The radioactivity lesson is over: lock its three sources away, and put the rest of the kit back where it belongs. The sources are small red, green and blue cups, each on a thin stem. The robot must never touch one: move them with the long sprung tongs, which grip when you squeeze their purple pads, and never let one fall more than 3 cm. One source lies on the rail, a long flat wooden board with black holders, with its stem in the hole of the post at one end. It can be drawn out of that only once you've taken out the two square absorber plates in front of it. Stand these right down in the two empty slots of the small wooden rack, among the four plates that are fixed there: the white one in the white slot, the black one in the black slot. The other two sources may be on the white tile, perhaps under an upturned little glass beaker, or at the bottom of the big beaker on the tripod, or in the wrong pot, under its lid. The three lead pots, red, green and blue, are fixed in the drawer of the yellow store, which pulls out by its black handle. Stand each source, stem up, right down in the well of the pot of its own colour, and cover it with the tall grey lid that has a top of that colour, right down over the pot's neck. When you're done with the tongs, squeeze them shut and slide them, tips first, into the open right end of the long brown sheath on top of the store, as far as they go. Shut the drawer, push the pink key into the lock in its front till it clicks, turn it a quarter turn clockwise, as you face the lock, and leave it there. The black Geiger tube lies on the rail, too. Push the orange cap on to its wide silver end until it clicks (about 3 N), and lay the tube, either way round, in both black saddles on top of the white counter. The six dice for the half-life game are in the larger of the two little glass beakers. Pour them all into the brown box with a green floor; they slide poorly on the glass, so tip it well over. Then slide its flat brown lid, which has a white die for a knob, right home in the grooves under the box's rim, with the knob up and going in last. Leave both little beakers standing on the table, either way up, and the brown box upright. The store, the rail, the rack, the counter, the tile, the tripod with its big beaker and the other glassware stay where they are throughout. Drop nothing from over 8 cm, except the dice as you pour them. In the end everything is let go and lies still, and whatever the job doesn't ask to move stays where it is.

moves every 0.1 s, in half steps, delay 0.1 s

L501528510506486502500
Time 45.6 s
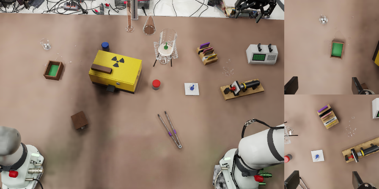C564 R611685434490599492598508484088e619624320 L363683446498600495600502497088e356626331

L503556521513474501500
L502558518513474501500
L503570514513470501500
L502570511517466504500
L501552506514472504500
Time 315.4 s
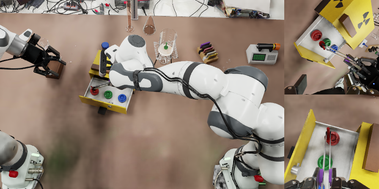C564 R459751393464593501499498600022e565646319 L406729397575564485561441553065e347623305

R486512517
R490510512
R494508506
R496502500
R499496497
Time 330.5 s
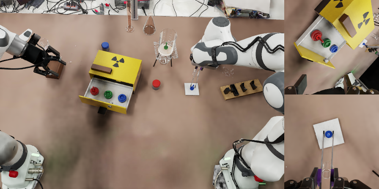C564 R577760421501600504403500526028e605627325 L406729397575564485561441553065e347623305

R501500506
R501494506
R500492504
R499494502
R498496499
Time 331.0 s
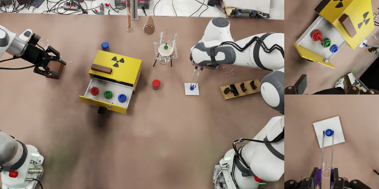C564 R578761422501600504403500526028e604628326 L406729397575564485561441553065e347623305

R499498494
R499498494
R499498494
R500498496
R500498496
R499498497
hold
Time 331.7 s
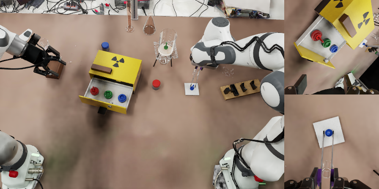C564 R578761422501600504403500526028e604628326 L406729397575564485561441553065e347623305

hold
hold
R499498497500500500471
R499498497500500500471
R499498497500500500473
R499498497500500500478
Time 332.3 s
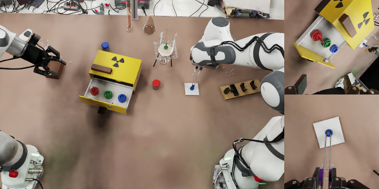C564 R578761422501600504403500526022e604628325 L406729397575564485561441553065e347623305

R498498499500500500478
R498498499500500500478
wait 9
R503488499
R503478499
R503458499
R504444500
R503424499
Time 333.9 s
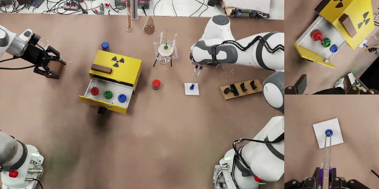C564 R577758422500600503403499525022e606627324 L406729397575564485561441553065e347623305

R501410498
R478418490506502499490
R454430482507502497490
R445452479507500497490
R431470474508500495490
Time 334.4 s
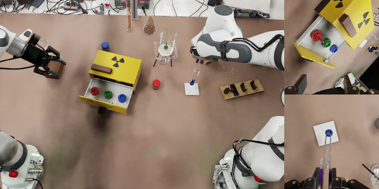C564 R573743420500600505403499526022e613624318 L406729397575564485561441553065e347623305

R425480473510500495490
R426486474510502495490
R420486472510500495490
R419484474510500495490
R421484478512500496490
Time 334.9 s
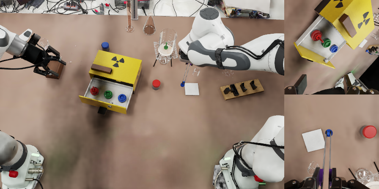C564 R558739414502600509403499525022e614624315 L406729397575564485561441553065e347623305

R419482478512502496490
R419482478512502496490
R420482479512500496490
R419484481512500496490
R418484480510500495490
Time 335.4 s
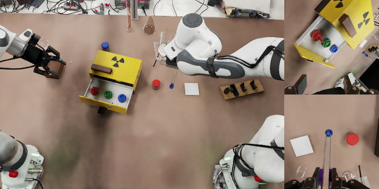C564 R542735408502599515403499525022e612624314 L406729397575564485561441553065e347623305

R421488482512502493490
R418490483512502493490
R414492485513502492490
R412496488511502490490
R409498489511502490490
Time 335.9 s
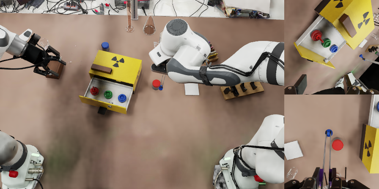C564 R526730401503598521403497525022e609624313 L406729397575564485561441553065e347623305

R406500491513500492490
R404500490513500492490
R404500490513502492490
R402498489513502492490
R401498491513502492490
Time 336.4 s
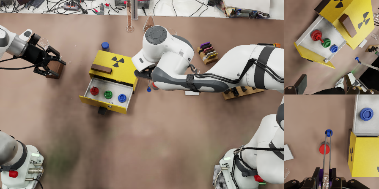C564 R510726395504596526403497525022e601625313 L406729397575564485561441553065e347623305

R427504498510502492490
R427508498510502492490
R429510499510502492490
R427508498512500493490
R430510498510500492490
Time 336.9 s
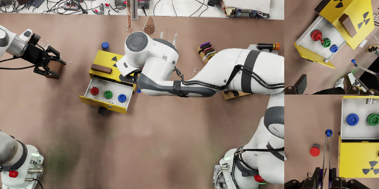C564 R497723391506595530403498525022e594627313 L406729397575564485561441553065e347623305

R447514504509500494490
R461528508506502494490e456522517
R472536513506502494490
R478542512506502494490
R481544514505502496490
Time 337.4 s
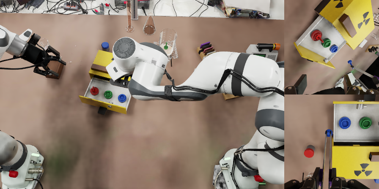C564 R489723388507594533403498525022e588629313 L406729397575564485561441553065e347623305

R481542514
R479540515
R477540516
R476538515
R477536516
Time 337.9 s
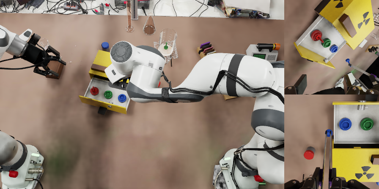C564 R489727388509594533403500526022e586630314 L406729397575564485561441553065e347623305

R480530516
R482526517
R484524518
R484524518
R485524516
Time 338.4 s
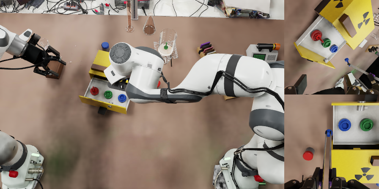C564 R488728388509594533403500526022e585631314 L406729397575564485561441553065e347623305

R486522515
R491518511
R493508507
hold
R501494498
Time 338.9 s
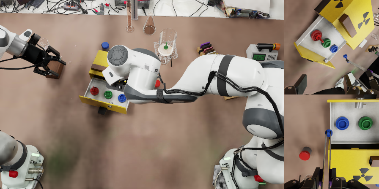C564 R486732390509593535403500526022e582633316 L406729397575564485561441553065e347623305

R504494498
R505496496
R508496495
R508496495
R508496495
R508496495
R508496495
R508498495
R508498495
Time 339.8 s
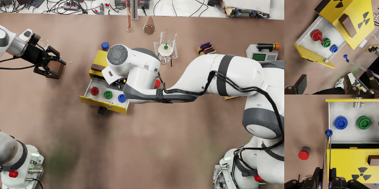C564 R485731390508593535403499526022e582633316 L406729397575564485561441553065e347623305

R508500495
R507502497
R504502498
hold
hold
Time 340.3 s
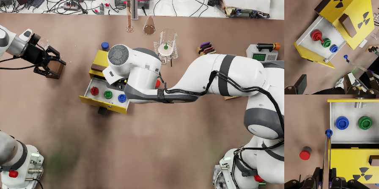C564 R486731390509593535403499526022e583632316 L406729397575564485561441553065e347623305

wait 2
R482506502
R465510506
R450516508
R439520513
R441522517
R445526515
